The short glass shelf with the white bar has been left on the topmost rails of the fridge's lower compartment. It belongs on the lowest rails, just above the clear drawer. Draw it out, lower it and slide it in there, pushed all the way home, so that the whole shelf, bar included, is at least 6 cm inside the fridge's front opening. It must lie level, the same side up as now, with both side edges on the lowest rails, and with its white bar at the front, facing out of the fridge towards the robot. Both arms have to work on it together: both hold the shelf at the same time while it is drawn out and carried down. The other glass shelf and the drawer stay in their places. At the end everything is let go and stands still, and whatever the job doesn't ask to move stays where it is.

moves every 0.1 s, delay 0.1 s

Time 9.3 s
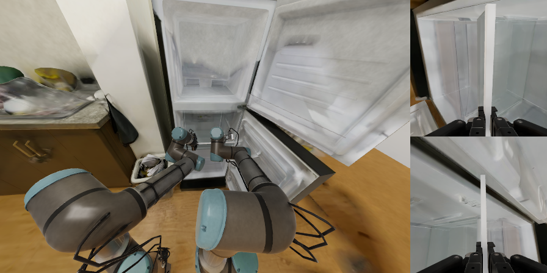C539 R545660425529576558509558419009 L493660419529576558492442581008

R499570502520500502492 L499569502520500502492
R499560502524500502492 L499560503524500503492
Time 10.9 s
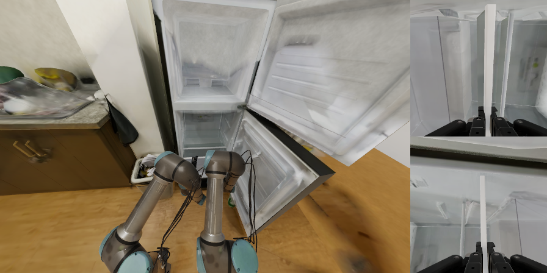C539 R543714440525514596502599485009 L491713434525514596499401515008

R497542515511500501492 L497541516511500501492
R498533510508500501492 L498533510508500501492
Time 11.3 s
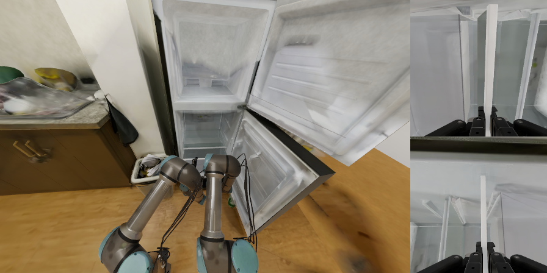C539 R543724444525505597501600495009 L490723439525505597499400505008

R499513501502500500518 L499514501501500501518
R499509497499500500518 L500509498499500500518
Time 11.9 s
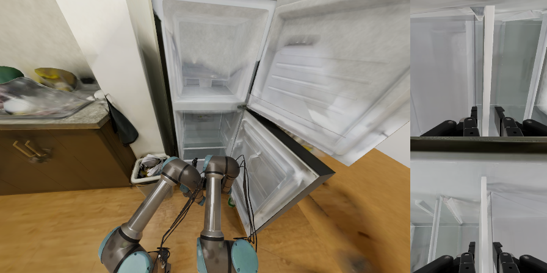C539 R542728443525506597501600494026 L490727438525506597499400506026

R503501467483500498500 L503502467483500499500
R503501471484500498500 L502502471484500499500
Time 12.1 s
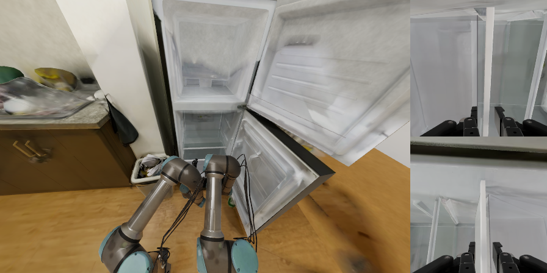C539 R543728440525511596501599488026 L491727435525511596499401512026

R502501477486500499500 L502502477486500499500
R501501485490500499474 L501502485490500499474
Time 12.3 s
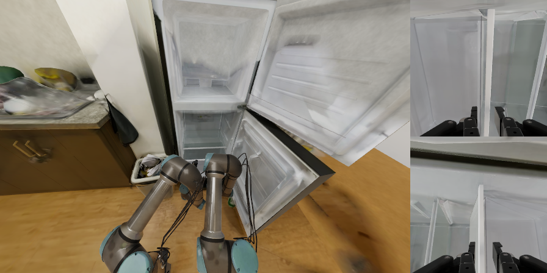C539 R543728437525518595502598481026 L491727431525517595498402519026

R501501492493500500474 L500501492493500500474
R500500498496500500474 L500501498496500500474
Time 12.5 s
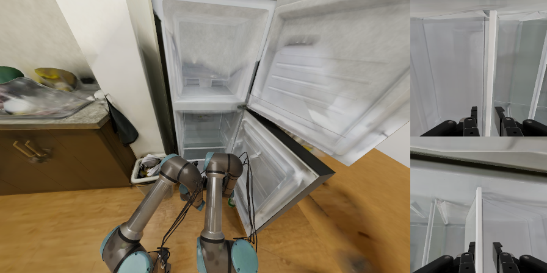C539 R543728434525522594503597477026 L491728429525522594498403523026

R500500502 L499501502
R499500511499500500481 L499501511499500500489
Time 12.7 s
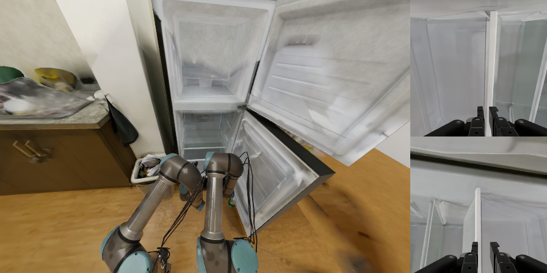C539 R543728434525524594503597475012 L491728429525524594497403525005

R498500518 L498501519
R497499527 L497500527
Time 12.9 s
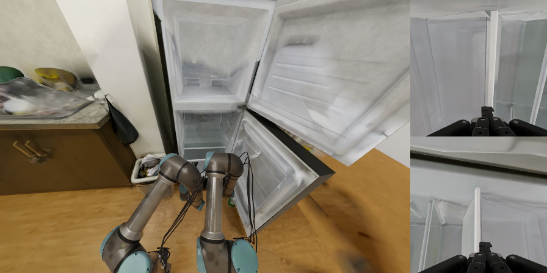C539 R543729435525524594503597474000 L491728429525524594497403525000

R496499531 L496501531
R496500532 L496502531
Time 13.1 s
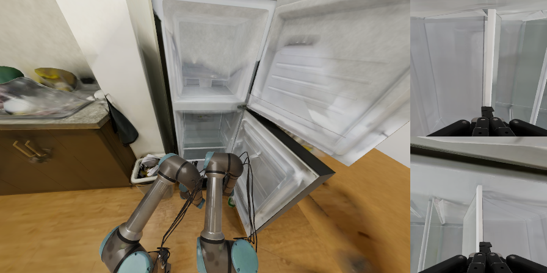C539 R543728438525524594503597474000 L491727433525524594497403525000

R496500530 L496503530
R497501524 L497503524
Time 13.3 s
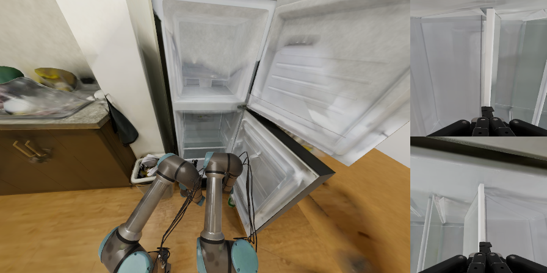C539 R543728442525524594503597475000 L491727436525524594497403525000

R497502519 L497503519
R498503512 L498503513
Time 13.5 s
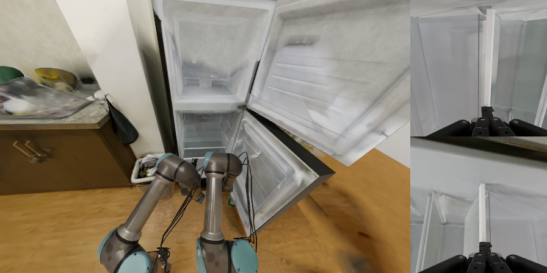C539 R542728445525524594503597475000 L490727440525524594497403525000

R499503508 L499503508
R499503504 L499503505
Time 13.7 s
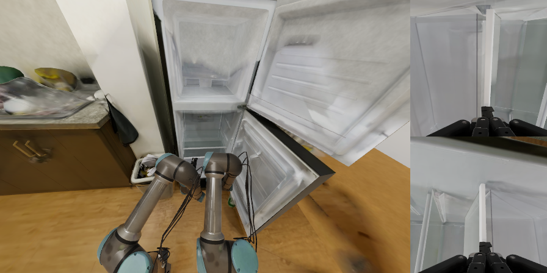C539 R542728447525524594503597475000 L490727441525524594497403525000

R499502502 L499503502
R499502501 L499503501
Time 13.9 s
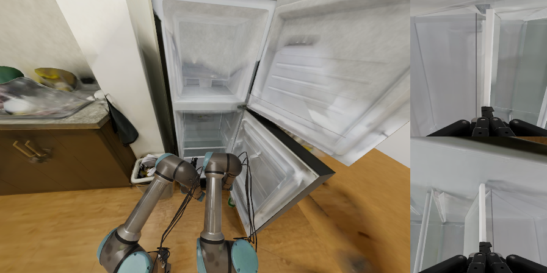C539 R542728448525524594503597475000 L490727442525524594497403525000

R499502500 L499503500
R499502499 L499503500
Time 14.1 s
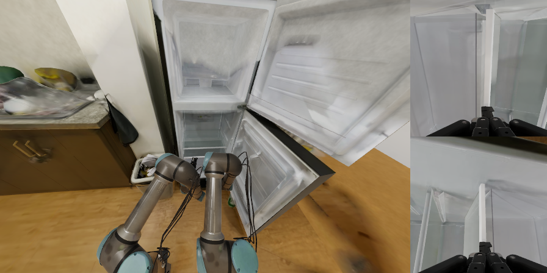C539 R542728448525524594503597475000 L490727442525524594497403525000

R499502499 L500502500
R499502499 L500502500
R499502499
R500502499
R500502499
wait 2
R500501500 L500501500
R500501501 L500500501
hold
L500500502
R500500502
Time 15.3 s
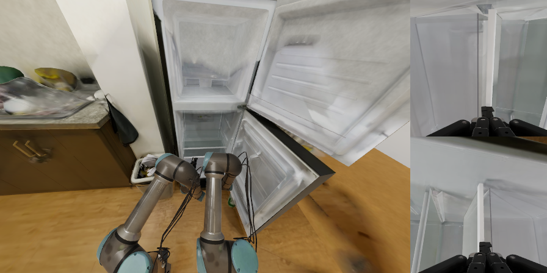C539 R542729448525524594503597474000 L490728443525524594498403526000

R500499502 L499500502
R500499502
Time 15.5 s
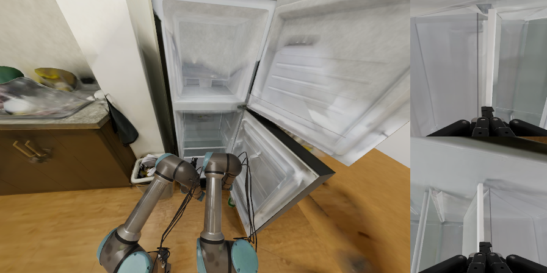C539 R542729448525524594503597474000 L490728443525524594497403526000

R500499502 L499500502
R500499502
R500499502
R500499502 L500500502
R499500502
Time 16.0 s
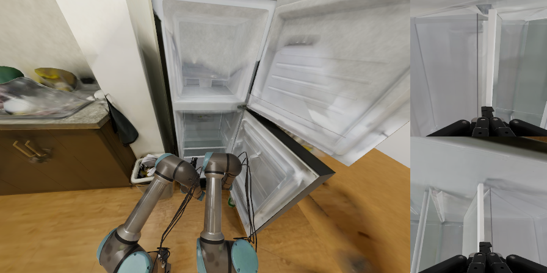C539 R542728449525524594503597474000 L490728443525524594498403526000

R499500502 L500499502
R499500502
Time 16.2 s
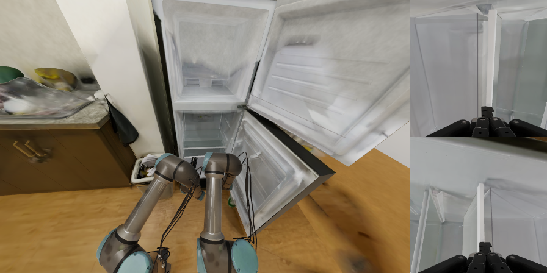C539 R542728449525524594503597474000 L490728444525524594498403526000

hold
R500500502 L500499502
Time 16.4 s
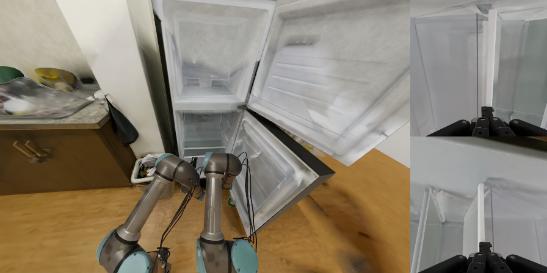C539 R542728449525524594503597474000 L490728444525524594498403526000

hold
hold
R500500500 L500500500
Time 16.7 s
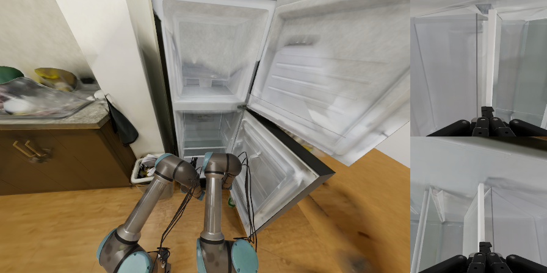C539 R542728449525524594503597474000 L490728444525524594498403526000

hold
R500500499
R500500498
R500499497
R500499496
R500499496
R500499497
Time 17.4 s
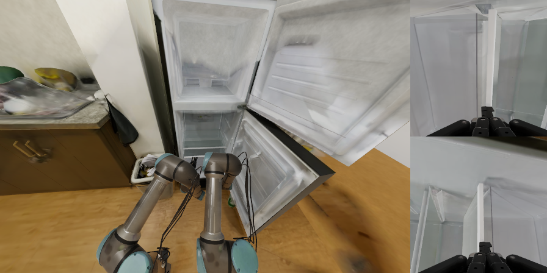C539 R542729449525524594503597474000 L490728444525524594497403526000

R500498498
R500498499
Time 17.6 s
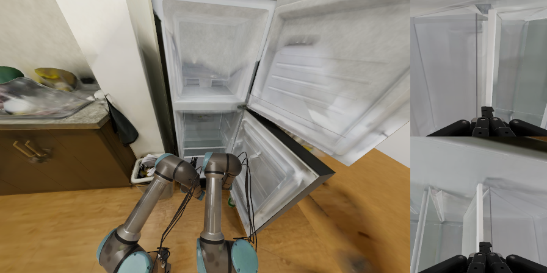C539 R542729449525525594503597474000 L490728444525524594497403526000

R500498499
R501496492500500500517 L501499493499500500518
R501495485499500500517 L501497486499500500518
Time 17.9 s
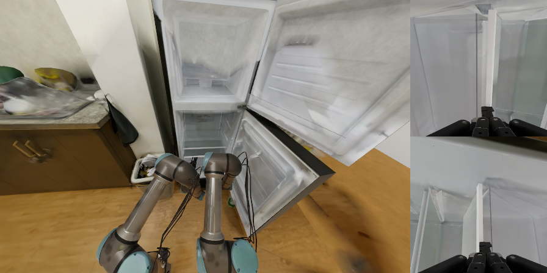C539 R542729449525525594503597474000 L490728444525524594497403526000

R502490471498500500540 L502491472498500500540
R503485459498500500540 L503484460497500500540
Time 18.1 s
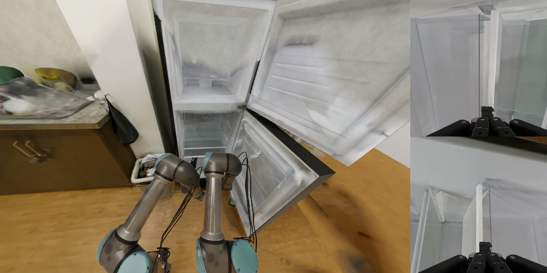C539 R542728447525525594503596474004 L490728442525525594498404526008

R504478451497500499540 L504477452497500499540
R504471447496500499540 L504471448496500499540
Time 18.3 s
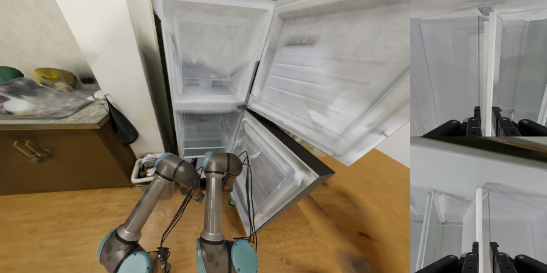C539 R542727443525526593503596473021 L490727438525526593498404527025

R504466450496500499540 L503465451496500499540
R504462453496500499540 L503461454496499499540
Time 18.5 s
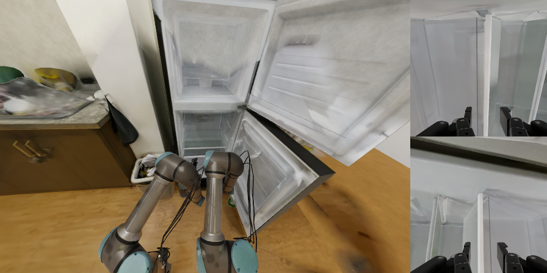C539 R542724437525527593503596471041 L491724432525527593498404529047

R503465463497500500540 L502464464497499500534
R502469471498500500537 L501469472497499500529
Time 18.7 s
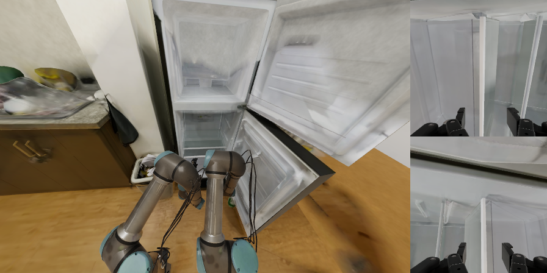C539 R543720431525529592503595469056 L491719426525529592497405531065

R502478481498500500527 L501478482498500500515
R501486489499500500518 L500486489499500500507
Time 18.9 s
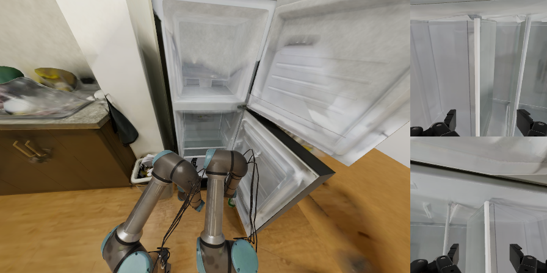C539 R543716427525530592503595468075 L491716422525530592497405532084

R501492494499500500507 L500492494
R501496497 L500495498
